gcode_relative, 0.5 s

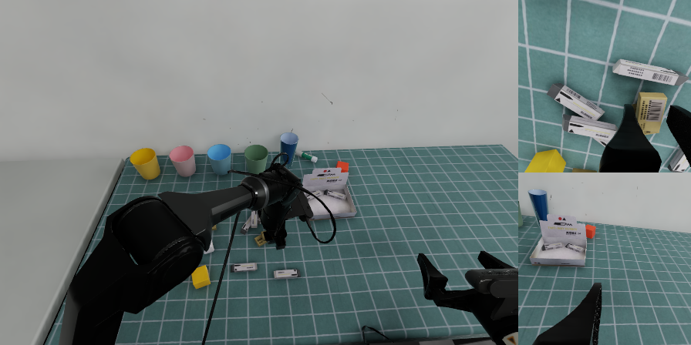R 177 -318 177, 93 -10 -35, -5 -99 15, 100. L 317 7 30, 2 6 -100, -98 -21 -3, 38. Camera 25 49 603, 66 -3 -75, -3 -100 1

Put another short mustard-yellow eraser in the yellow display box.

T2 G91 G1 X0.4 Y0.6 Z-0.2 A0.0 B0.0 C0.0 S38.1
